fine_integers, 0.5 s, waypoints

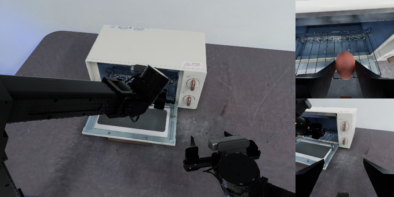R 245 -122 135, 91 23 -35, 25 -97 1, 88. L 398 53 105, 74 -6 -67, -10 -100 -2, 42. Camera -39 1 611, 64 8 -77, 12 -99 0
24544,-12199,13471,-24558,-3218,-17056,8752,39750,5305,10541,28481,-1516,12745,4177

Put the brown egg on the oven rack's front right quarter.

24552,-12192,13473,-24544,-3212,-17064,8749,40256,4972,9652,28444,-1269,12870,2383
